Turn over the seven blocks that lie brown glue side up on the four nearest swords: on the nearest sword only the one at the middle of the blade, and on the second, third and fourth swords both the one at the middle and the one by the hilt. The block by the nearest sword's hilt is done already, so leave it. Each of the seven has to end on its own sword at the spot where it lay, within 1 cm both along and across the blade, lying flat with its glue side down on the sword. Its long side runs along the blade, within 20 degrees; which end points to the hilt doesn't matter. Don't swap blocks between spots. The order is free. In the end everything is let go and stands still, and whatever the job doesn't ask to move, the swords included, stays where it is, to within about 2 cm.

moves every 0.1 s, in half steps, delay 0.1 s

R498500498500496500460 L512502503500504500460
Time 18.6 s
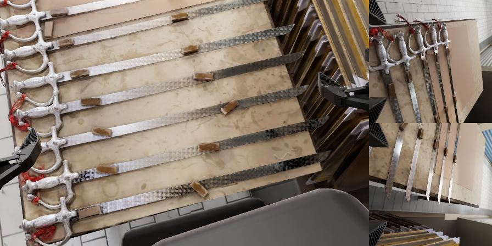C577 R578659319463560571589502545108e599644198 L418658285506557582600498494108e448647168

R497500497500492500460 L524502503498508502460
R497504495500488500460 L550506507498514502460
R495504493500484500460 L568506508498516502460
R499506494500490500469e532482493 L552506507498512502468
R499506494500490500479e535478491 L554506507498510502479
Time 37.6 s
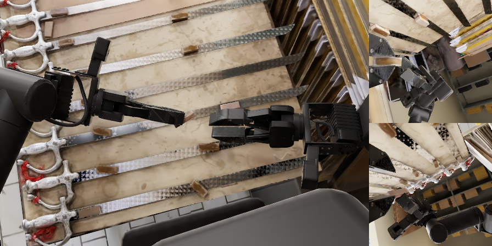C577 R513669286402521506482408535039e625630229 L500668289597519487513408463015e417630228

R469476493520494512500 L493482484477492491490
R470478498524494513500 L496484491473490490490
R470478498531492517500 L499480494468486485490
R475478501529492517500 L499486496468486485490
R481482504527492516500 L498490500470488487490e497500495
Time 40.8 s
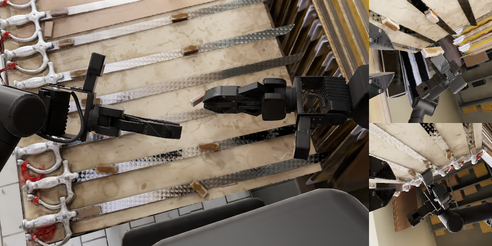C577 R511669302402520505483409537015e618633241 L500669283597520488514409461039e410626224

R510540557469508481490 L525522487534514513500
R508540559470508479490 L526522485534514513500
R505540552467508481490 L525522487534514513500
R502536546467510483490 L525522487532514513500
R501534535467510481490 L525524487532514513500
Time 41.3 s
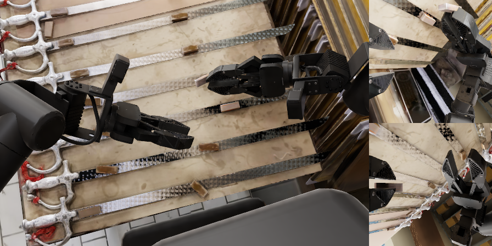C577 R514679316408538504473428564015e615632250 L505676281591538485519428433039e409625222

R500530529467508481490 L525524489534514513500e503510488
R497526522469506483490 L522522491534512513500e503510486
R496524520469508483490 L526520491532512511500
R497524516467508483490 L522520491532514511500
R496518511469508483490 L519520490532514513500
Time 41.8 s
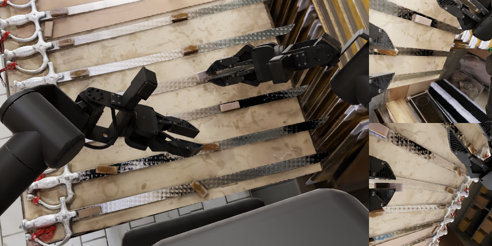C577 R514687322415553497470456585015e612632254 L510683280584554490518456412039e410627221

R494516509469508483490 L514516493534514513500
R493512505469508483490 L513512495534514511500
R493506503482504490490 L510506494519508506500
R494504501482504490490 L510506492517508508500
R498512500474506486490 L506508499527510510500
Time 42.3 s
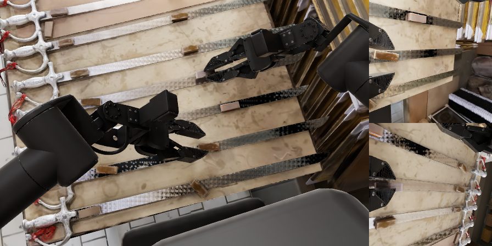C577 R514691324422562489472480594015e609631259 L512687279577563496512480403039e409626220

R494504501481504492490 L510504494519508506500
R495504503487502493490 L508506493513506505500
R500512500486504491490 L507508497515506505500
R498508502489502494490 L507504497509504504500
R496506499 L507502495
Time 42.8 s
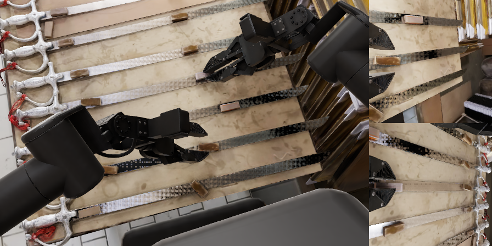C577 R514693325428566482475500597015e605631262 L513689279572569504506499400039e408625219

R498506500 L506502499e507510495
R500506498 L505502497e506510493
R500504498 L505500497
hold
hold
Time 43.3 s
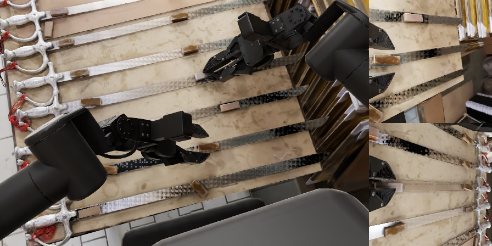C577 R514694325428567481475501597015e604631263 L513690279572570504505500400039e409627219

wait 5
R500500500500500500526 L504506501
R500500500500500500526 L505512503500502498500
R500500500500500500521 L505522503
R500500500500500500508 L504530501
L503524497498502502500
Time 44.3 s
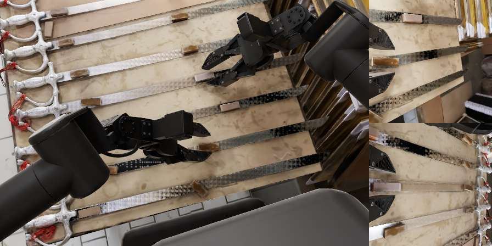C577 R514694324428567480475501597038e604631263 L514691280572569504505500400039e410628219

L500518498
L500510500500502500468
L500504500500502500468
L498502498500502500477
L498502498502500500493
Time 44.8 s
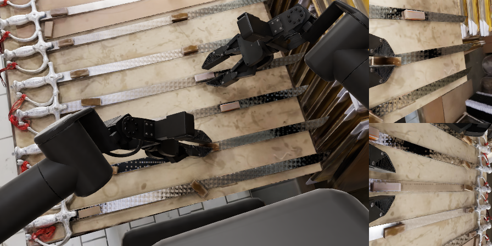C577 R514694324428567480475501597039e604631263 L515695280572569502504499400015e411629220

L498502500500500500494
L498502498500502500494
hold
R502492500507498504500 L500494500494498499490
R506484499513498507500 L498486500487494495490
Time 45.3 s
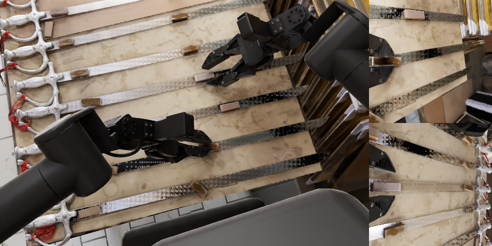C577 R513694324428566481475500597039e605631263 L515695280573569502504499400015e411629220

R514474493522494513500 L495470503475490491490
R517466485529492517500 L492462507468488487490
R518466471533492517500 L485458513468486485490
R517466459533492517500 L480458516468484487490
R513472448531490517500 L476464515468484487490
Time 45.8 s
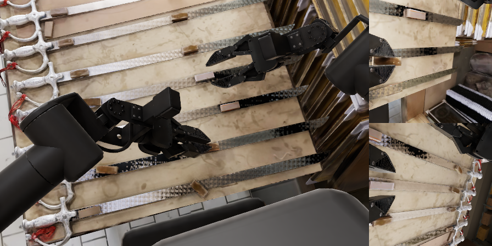C577 R516685322420559492471473592039e614629255 L514687279579560492511472405015e411628221

R512474445531490517500 L476466515466486487490
R508476444531490517500 L474470515466486487490
R506478444531492517500 L476470515468486485490e508508500
R502480443531492517500 L476472515468486485490e510510500
R500482441531490517500 L479472512465484484490
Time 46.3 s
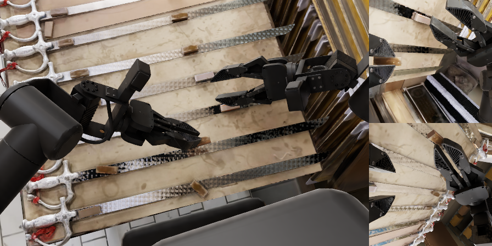C577 R517678309411546502471442576039e623627245 L508679281588546485516442420015e412628222

R496480442531490517500 L477474513464484486490
R493480445531490517500 L477476513466486487490
R489478446531490517500 L477474513466486487490
R485476448531492517500e498516463 L478472516466486487490
R478472448531492519500e492520461 L480472516466486485490
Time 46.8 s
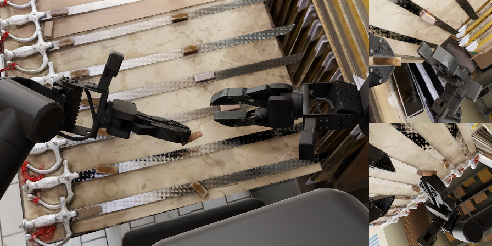C577 R515672296405531505476418551039e626627237 L503672282594529484516418446015e413629223

R476470452531492519500 L483470515466486485490
R472470459531490519500 L485470513466484487490
R465466464531490519500 L487470514468484487490
R466470478533492519500 L492474509466486485490
R468472485533492519500 L496478507465486484490
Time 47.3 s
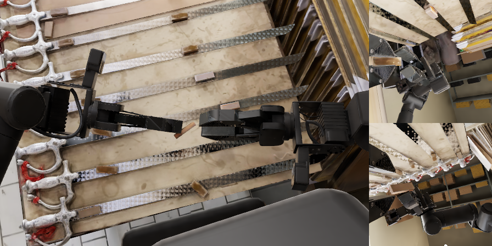C577 R507666285401514504488403523039e622632231 L499665284599512490509403476015e415630224

R477478495529492517500 L499484506468486487490
R482480500527492516500 L498488508472488488490
R489488506518496510500 L499492506481492492490e494494501
R491492504507498506500 L499496504491494496490e483484502
R496496501 L496504501
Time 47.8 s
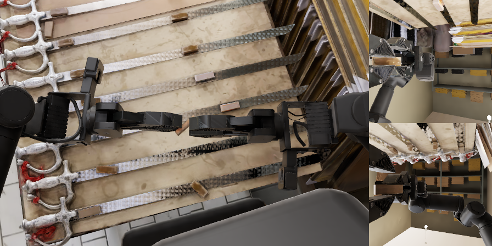C577 R502662283400501499499400501039e617637232 L500660285600499497499400500015e417632224

hold
L499500504
L499500504
L499500504
hold
hold
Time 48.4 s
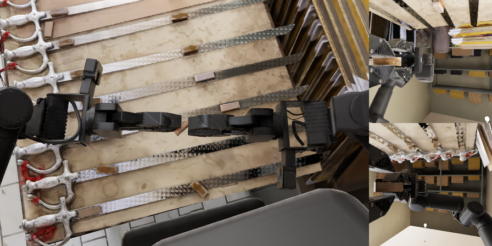C577 R502661283400500499500400500039e616637232 L499661285600500498500400501015e416631224

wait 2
R503500497
R506500493
R505500495500500500469
R502500498500502498469 Le491490504
R502500500502502498477 Le491490504
R502500500500500500493
R502500500500500500494
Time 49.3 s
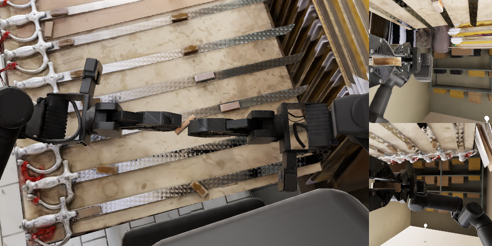C577 R502661282400500499500400500015e617637231 L499661286600500498500400501015e415630225

R502500500500500500494
R502500500500500500494
L498500500500500500526
L496500499500500500526
R504502501498502500490 L494500501504502501521
R504506499497502497490 L492500500506504499508e485478513
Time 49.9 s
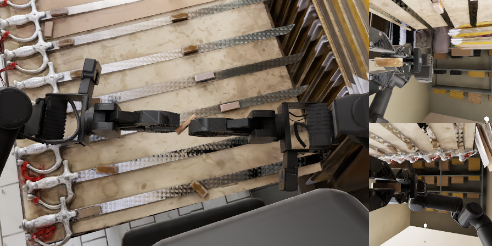C577 R503661283400500499500400500015e618636231 L499661285600500498500400500034e414629225

R507512497489502494490 L484498497515510499500e480470518
R509514498481504492490 L478504487520516502500
R513520497478506487490 L482506480526520502500
R515526495474508486490 L485510474531520500500
R515522495474508486490 L495512468533522501500
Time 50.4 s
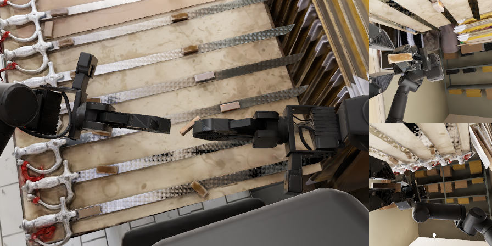C577 R505665283400508503492401515015e620635229 L494663283599502487499401483039e411624228

R514524493474506486490 L501514465531522500500
R512522492474506486490 L508512465531522498500
R510524492472506486490 L510514465531522500500
R510524490472506486490 L511514466531522500500
R510524492474506486490 L511514468531522498500
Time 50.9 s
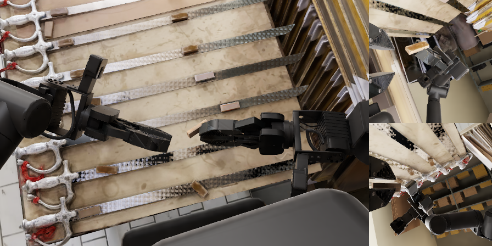C577 R509670283403522506482410539015e624631226 L494667275595509469495411456039e409623227

R510524490474508486490 L513516468531522498500
R510524490474508486490 L515516468531522500500
R508524490474506486490 L517516469531522500500
R508522493474506486490 L517516471531522498500
R508522491472506486490 L517516471531524498500
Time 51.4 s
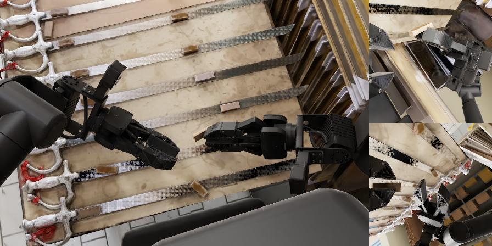C577 R512676282407536507475424560015e628628224 L497672268587521456484427433039e409623226

R508524491472506486490 L517518471531524500500
R506524491474506488490 L520518472531522498500e507512495
R506522493474506488490 L520518474531522498500e508514493
R504522493474506486490 L522518474529522498500
R504522493474508486490 L521518478531522498500
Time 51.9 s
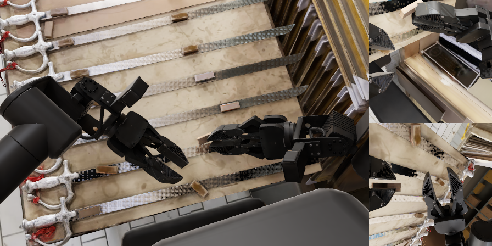C577 R515683281412548502472445579015e629626224 L501678262577536448470449420039e410625226

R502522492474508486490 L521522478531522498500
R502522492474506486490 L519522479529522498500
R499520496474506488490 L518520481529522500500
R498518500476506489490 L516518485531522500500
R496516499476506489490 L514514491531524498500
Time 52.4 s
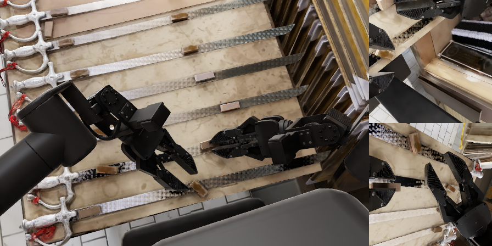C577 R516690280420559495472470591015e628627224 L505684258567552447455472415039e412626226

R494512499476508489490 L512514492531522498500
R492504498487504493490 L509506496518514500500
R492502498487502495490 L506504493516514499500
R497508497479504491490 L505508497522516501500
R494504501485504493490 L507506495518514500500
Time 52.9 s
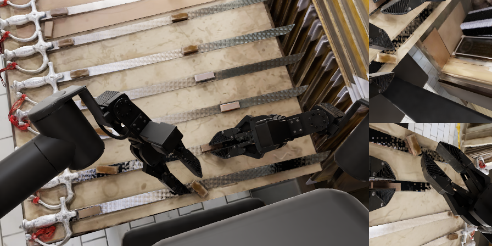C577 R517693280424564488474487596015e626630227 L506687257560563450443489419039e412626227

R492502500491504496490 L507504497515512499500
R492506498489504496490 L507506497515510499500
R494504499493502496490 L507504497508506500500
R494502501 L505504497e507510497
R495504497 L504504499
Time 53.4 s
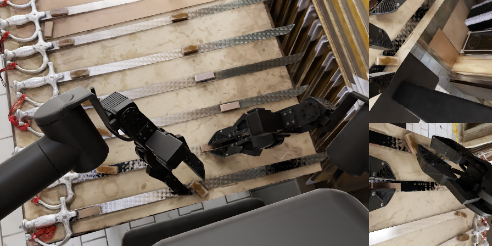C577 R516695280428567484478499598015e623632229 L507689257555570454436500423039e412625228

R497504497 L505502497
hold
hold
hold
R498500500500498500526 L502506498500504500500
R498500502500498500526 L505512497
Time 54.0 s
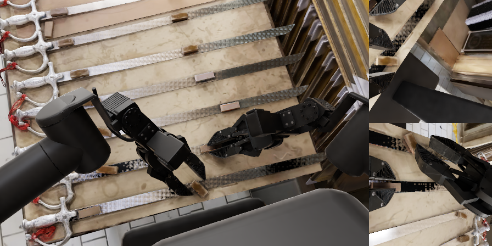C577 R516695279428567484478500597015e623632229 L508690257555569453436500424039e413626227

R498500502500500500521 L505520495500504500500
R498500500500500500509 L505526495500504500500
L503522495
L503516497498502500500
L501508496498502500469
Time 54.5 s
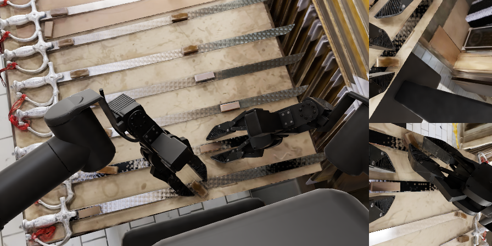C577 R516696280428567484477499597040e623632229 L509694256553570452433500426039e415628228

L501504496500502500469
L501502496500502500477
L500502498500500500492
L500502498498500500492
L498502498498500500492
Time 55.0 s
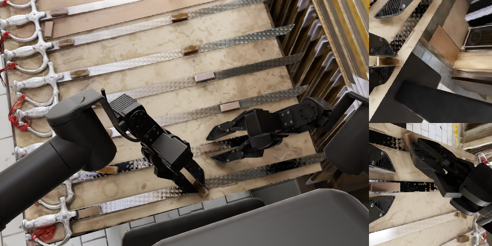C577 R516696280428567483477500597040e623632229 L509695256553569452433500426017e416629229

R504494501503498503500 L498496498494496501490
R506490501509496506500 L500492498488492499490
R511484504518494512500 L500480502478484499490
R516480503524492513500 L496474507470478498490
R523480505524492513500 L493470515470476498490
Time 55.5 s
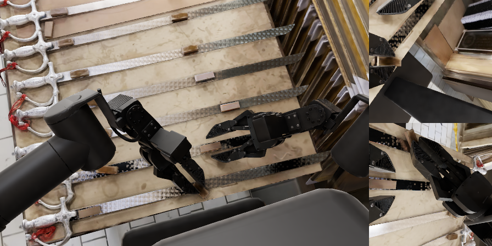C577 R516692280424563487474488596040e625630228 L509692256558563448438491422017e416629228

R522476505524492513500 L492470519469476500490
R523478507524492513500 L491468525467476499490
R519476506524492513500 L488470526468476497490
R519480508524492513500 L488472528470474498490
R515480505524492513500 L487474530469476500490
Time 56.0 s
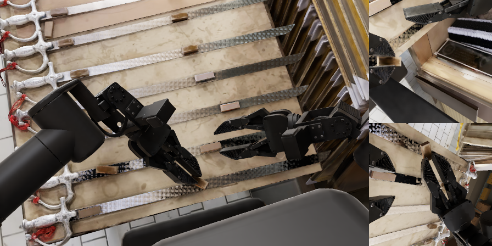C577 R519684282416554494469462587040e630625225 L507684260570545445456468416017e415629228

R513484507524492513500 L485476532467476499490
R509482506526492514500 L487476534468476497490
R506484510525492516500 L487476534470476498490
R504482509523492515500 L489478532470476498490
R502482511523492515500 L487478534470476498490
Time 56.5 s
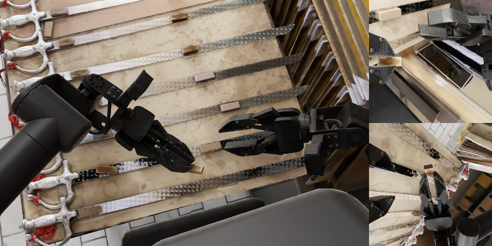C577 R521679282410544498469441575040e630625225 L504679266581530449471446421017e415628228

R498480510525492516500 L486478536468474497490
R494480511525492516500 L488478536468474497490
R492478510525492516500 L487478534467476499490
R487478512525492516500 L487478534469476500490
R485476511525492516500 L488476536470476498490
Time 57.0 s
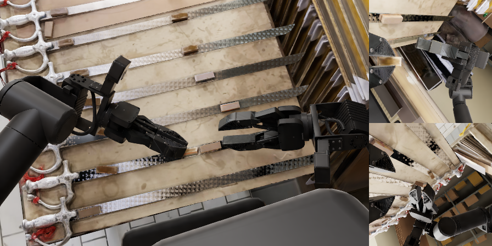C577 R519673284405530498474420555040e626629227 L501673275592514463487423438017e415628228

R479474510525492516500 L489476534470476498490
R476474509525492516500 L489476532470476498490
R472474506525492516500 L490476527468476497490e503512484
R470474506527492516500 L491478523468476497490e504516480
R468476505527492518500e454532515 L498476520468474495490
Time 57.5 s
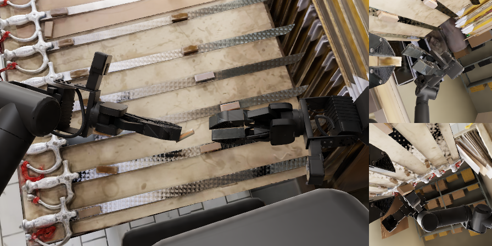C577 R513668284402519496481408535040e619635230 L499668281597506479496409459017e415629226

R470476506523492517500 L499480516470476498490
R482484506514496511500 L498486510482486498490
R485486505512496509500 L498486508486488497490
R485490501512496509500 L501486506484486497490
R483486502512496509500e496498518 L499488504484488497490
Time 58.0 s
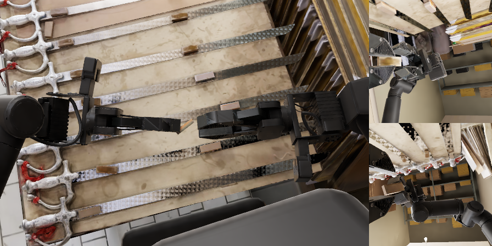C577 R506664284401508492491402515040e610641233 L499664285600501496500402481017e415632221

R489490502511496506500e506492518 L499490504488490497490
R490494498511494504500 L499492506488490497490e490496488
R490494498511496506500 L499492504486488499490e486494487
R490492498512496509500 L497498503484488501490
R492494498509496506500e507492514 L498496502488492497490
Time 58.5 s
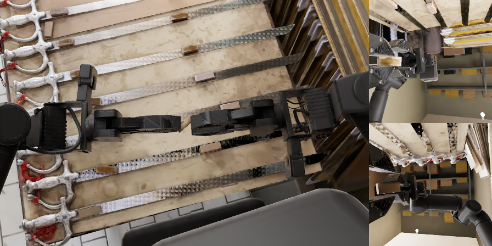C577 R503662284401503489497400504040e609641236 L499662285600500506500400494017e414633217

R494492501505498503500e513488515 L498498502492494498490
R497498497504498501500 L497496503496496499490
L497496503e486488499
L497496503e487488501
hold
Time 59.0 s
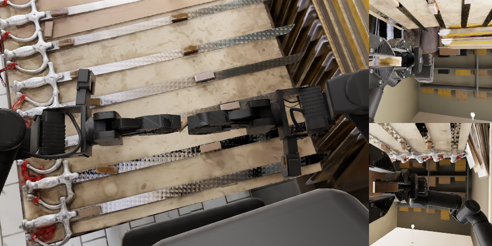C577 R502661284401501487499400500040e609640238 L499661285600499509500400500017e413633215

hold
hold
hold
hold
hold
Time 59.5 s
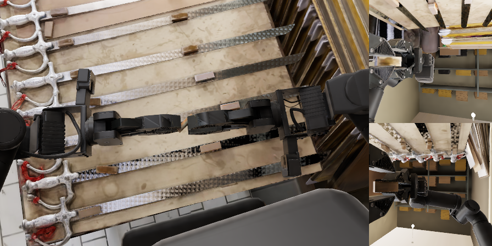C577 R502661284401501487499400500040e609640238 L499661285600500509500400500017e413632215

hold
R500500500500500500468
R500500500500500500468
R500500500500500500477
R500498500500500500492
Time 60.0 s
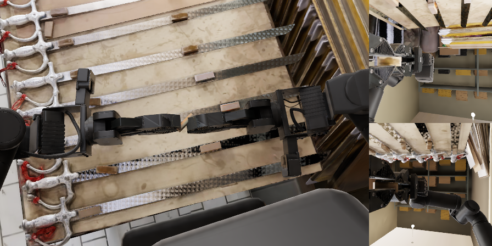C577 R502661284401501487499400500017e609640238 L499661286600499509499400499017e413632215

R500498500500500500492
R500500500500500500493
L498502500500500502524
L498502500500500502524
R501504494498500500490 L490500498502500500519
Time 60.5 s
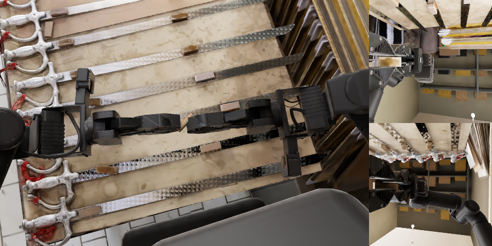C577 R502661284401501487499400500017e609640238 L499661286600500510500400499019e413632215

R504506491495502497490 L482500498504502501508
R506514481486504491490 L465504499513508505500e479474512
R509520475480508488490e529488471 L453504500523512509500e474466517
R513526470475510484490e535484461 L442508502530514513500
R513532460469508481490 L440508501532516513500
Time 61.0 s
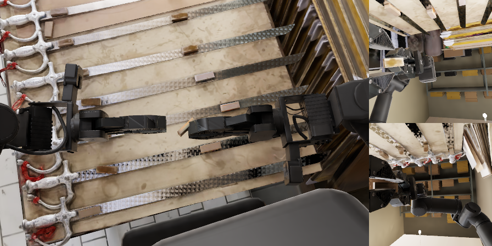C577 R502662282401504491495400508017e612639235 L492662285600502505503401490039e409628217

R511532459469510481490 L440512501532518513500
R512530462469510481490 L442512504534518513500
R513530460469510483490 L442516504534518513500
R510532461469510481490 L440518503532516511500
R510532461467510481490 L440522505532516511500
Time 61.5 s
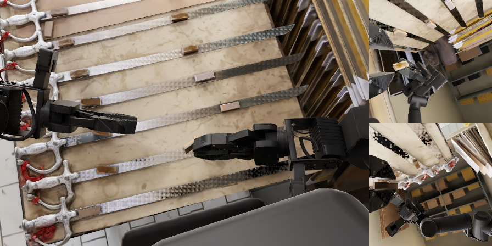C577 R505669274402519497482408535017e620635224 L477665285599514490509409459039e404620220

R510530461469510483490 L440526505532516513500
R510532461469510483490 L443526506532516513500
R510532463469510481490 L443528506532516513500
R509532467469510481490 L447528507532516513500
R507530467469510483490 L451530508532516511500
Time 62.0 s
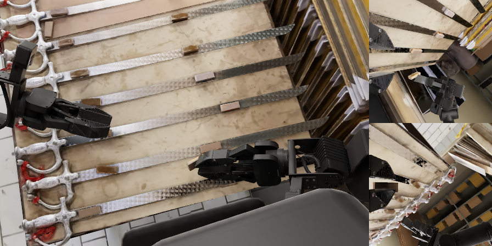C577 R508677266407536500472428563017e625630214 L461672286593531481509429430039e402617221

R507532469469510483490 L459530508532516511500
R506532471469510481490 L466530507532516511500
R504530474471510482490 L474526507532516511500
R501526476471510483490 L478526506532516511500
R500524480469510483490 L485526503532516511500
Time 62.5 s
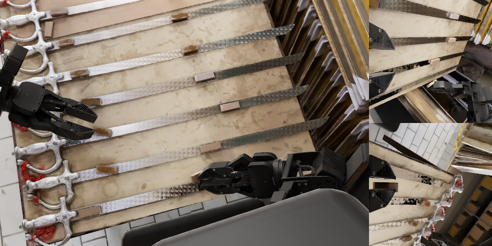C577 R509686260414551496469453583017e626628208 L452680288586547478502455411039e403617222

R499522484469510483490 L487526503532516511500
R498518489470512485490 L491522502532516511500
R495514493472512486490 L495520503530516511500
R495506497484506490490 L498510500517508506500
R495502497484506490490 L502508500519508506500
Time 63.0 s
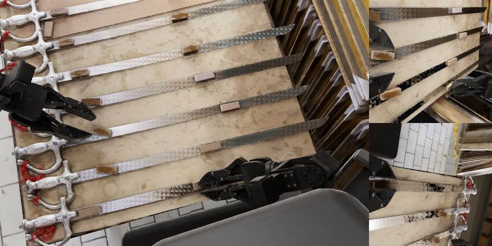C577 R510691257422562490473481594017e623631205 L449685288577561481491481402039e402617220

R498510498478508487490 L500512502525512509500
R494504499483506492490 L502508500519510506500
R496504501489504494490 L502508500516508503500
R498508498487504493490 L502512500515508505500
R496504499491502496490 L502508500509504504500
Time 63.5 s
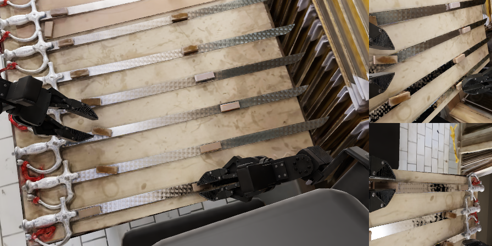C577 R510694256427566484477498597017e619634206 L449688289572568486483498402039e401617218

R496504501 L502504500
R498506500 L502506500
R500506498 L502506500
L502504500
hold
